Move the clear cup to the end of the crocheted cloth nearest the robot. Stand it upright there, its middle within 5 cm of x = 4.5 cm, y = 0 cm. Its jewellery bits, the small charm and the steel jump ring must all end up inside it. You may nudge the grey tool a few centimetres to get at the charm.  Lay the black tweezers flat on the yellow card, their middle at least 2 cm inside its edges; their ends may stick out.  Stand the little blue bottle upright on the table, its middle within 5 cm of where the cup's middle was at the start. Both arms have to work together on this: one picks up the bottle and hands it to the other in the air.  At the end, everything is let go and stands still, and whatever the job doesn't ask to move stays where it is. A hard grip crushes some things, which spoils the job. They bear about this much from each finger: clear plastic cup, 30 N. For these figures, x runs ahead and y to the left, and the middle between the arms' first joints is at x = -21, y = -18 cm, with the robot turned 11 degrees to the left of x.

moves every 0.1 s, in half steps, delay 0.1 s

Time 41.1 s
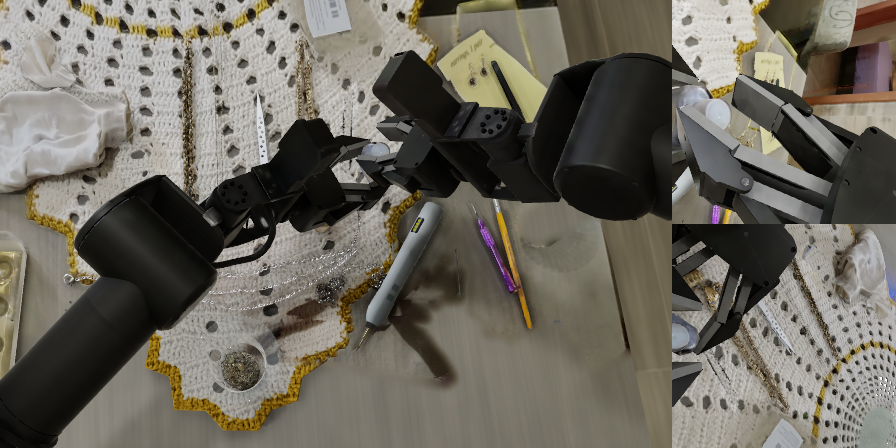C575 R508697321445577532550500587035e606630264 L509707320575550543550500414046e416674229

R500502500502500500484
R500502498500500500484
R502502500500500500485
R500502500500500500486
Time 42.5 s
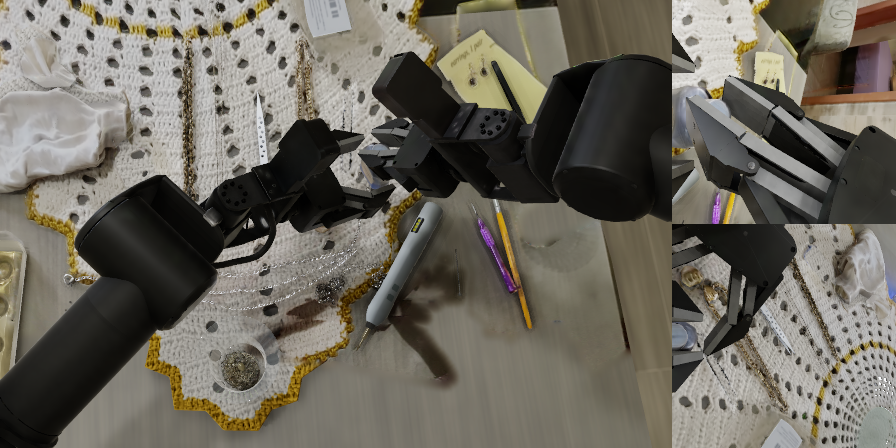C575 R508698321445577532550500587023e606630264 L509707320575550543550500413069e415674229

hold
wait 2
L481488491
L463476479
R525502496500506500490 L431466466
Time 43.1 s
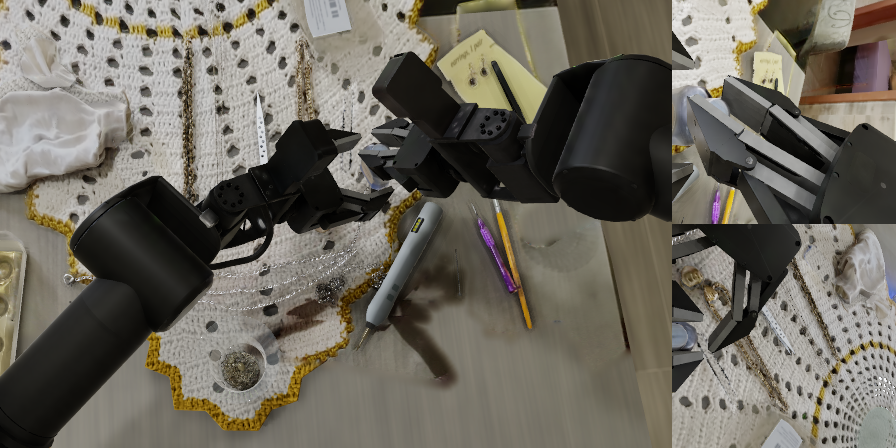C575 R508698321445577532550500587023e607630262 L506704318575550543550500413069e411672227

R550502491500512500490 L413460452
R584504484500520502490 L398466448
R601504479500524502490 L396474445
R616506478500526500490 L398480448e433462421
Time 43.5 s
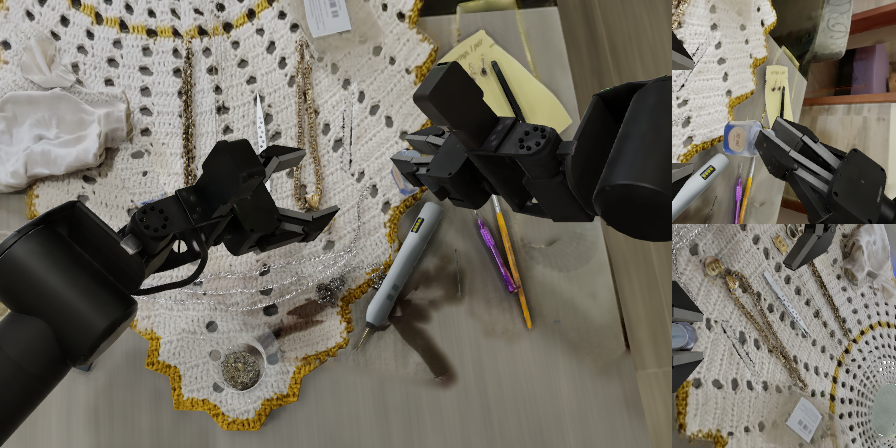C575 R523699318449577539560500580023e616629254 L488697308575550543550500413069e398666216

R614504475500526500490 L397482450e441456421
R616504476500526502490e562500411 L422488460
R616506476500526502490e557496408 L440494469
R609516479500526500490 L473498481
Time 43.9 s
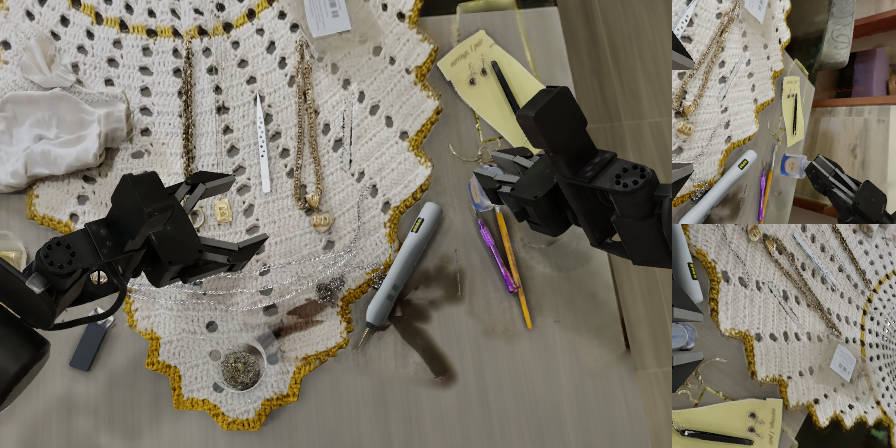C575 R547699314457577547574500567023e629628238 L472693300575550544550500413069e388659205

R599524479500524500490 L489502492
R564540483500516500490 L501502496
R535556488498508500490
R512556492
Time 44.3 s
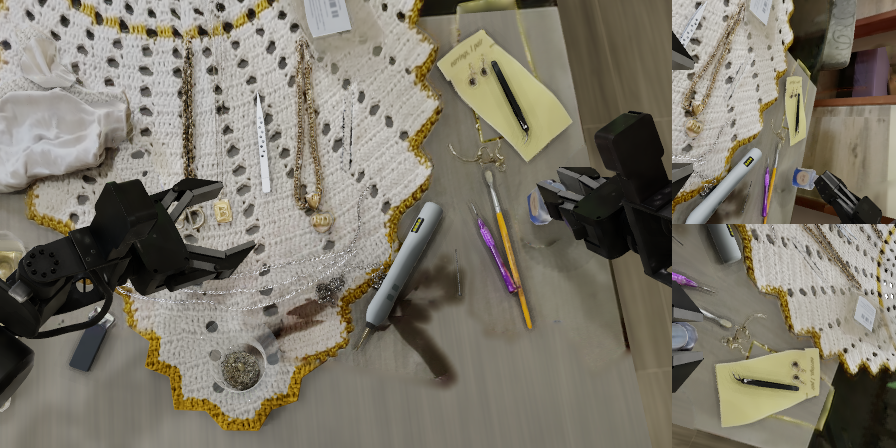C575 R561706311463576553582500558023e634627228 L470693300575550543550500414069e387657203

R503548496
R498534498
R498524498
R498512500500500500524
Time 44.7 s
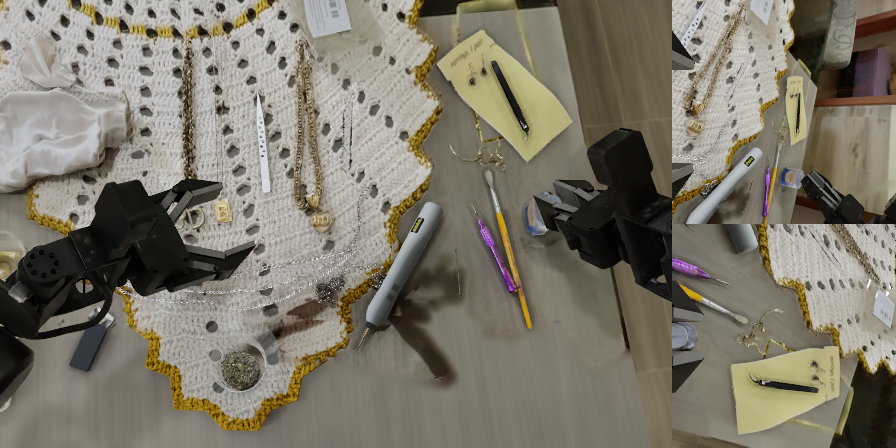C575 R562713311463577552582500557023e633629229 L470694299575550543550500413069e387657203

R498504500500500500524
R500504498500500500519
R500502498500500500505
hold
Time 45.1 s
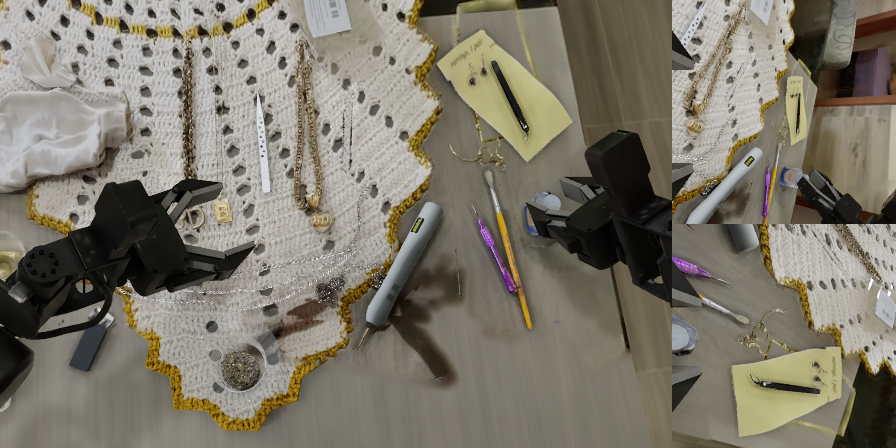C575 R561714311463577552582500558046e633629229 L470694299575550543550500413069e387657203

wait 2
R506476491500500500507
R511450482500500500507
R518412477502500500517
R523390472502500500513
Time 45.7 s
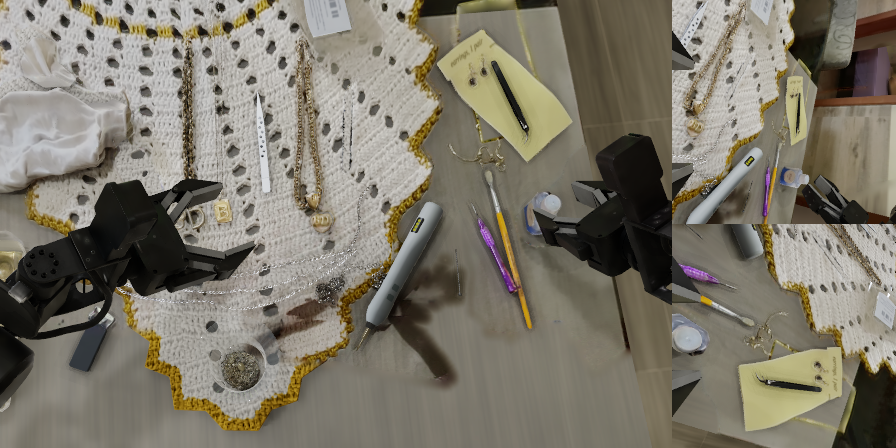C575 R564706306464578551582501557056e635626224 L470694299575550543550500413069e387657203

R520402479504500501514
R512426488504498501508
R505462493502498500505
R502482502
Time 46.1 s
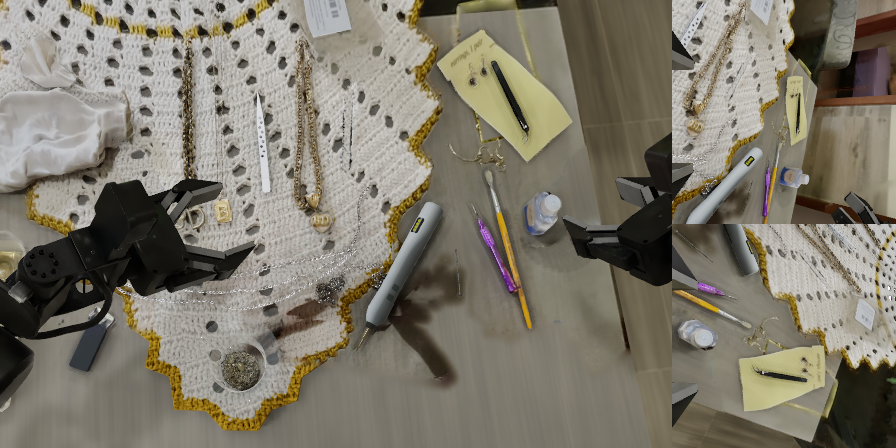C575 R567692303463577552582500558070e638620216 L470694299575550543550500413069e387657203

R498496500
R498496502
R498496502
hold
hold
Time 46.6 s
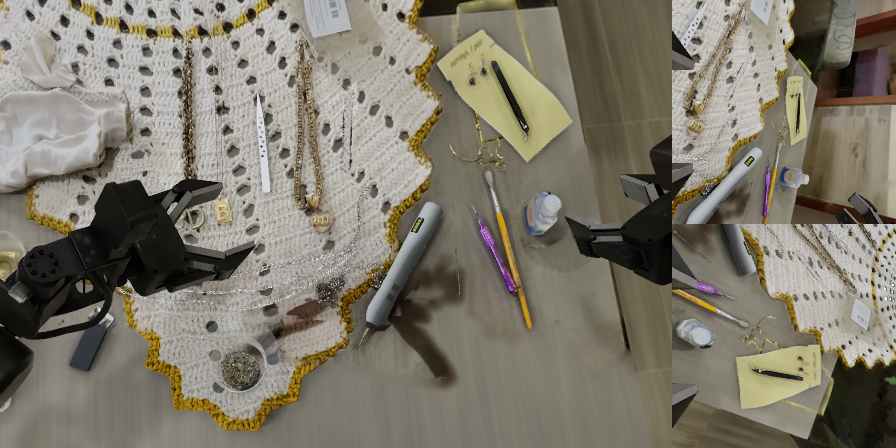C575 R567691303463577552582500558070e638620215 L470694299575550543550500413069e387657203

hold
hold
hold
hold
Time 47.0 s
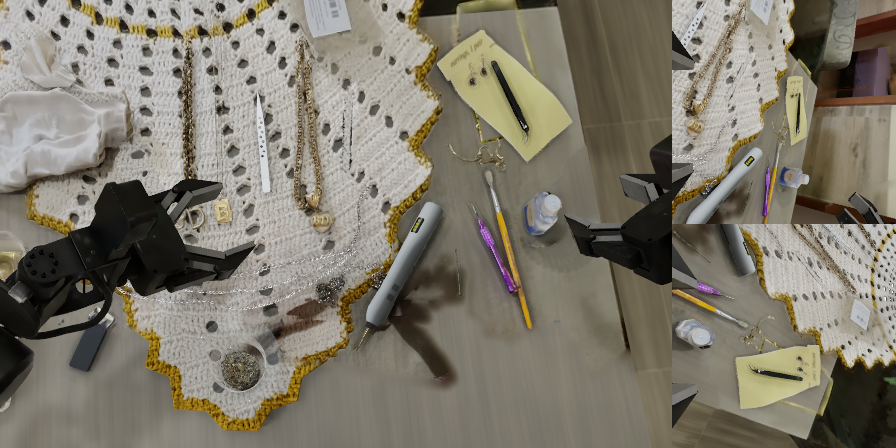C575 R567691303463577552582500558070e638620215 L470694299575550543550500413069e387657203

hold
hold
hold
hold
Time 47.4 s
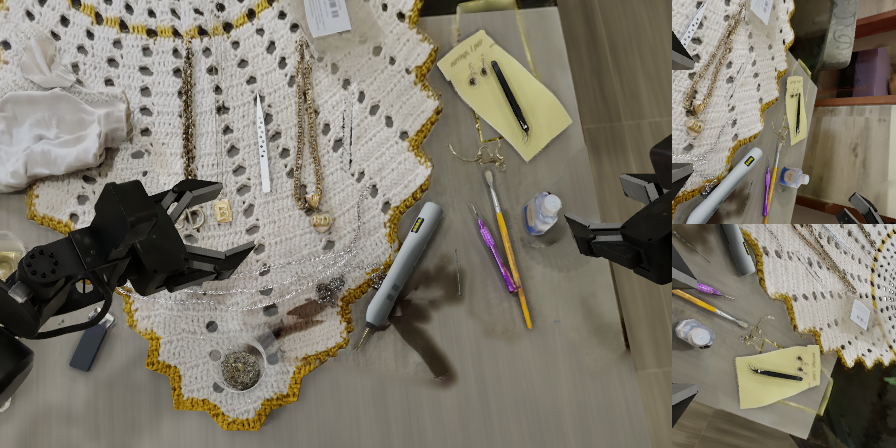C575 R567691303463577552582500558070e638620215 L470694299575550543550500413069e387657203

hold
hold
hold
hold
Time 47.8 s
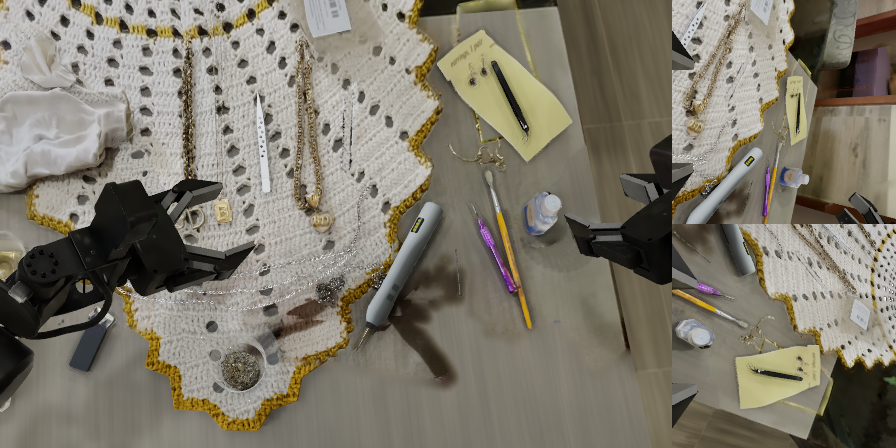C575 R567691303463577552582500558070e638620215 L470694299575550543550500413069e387657203

done
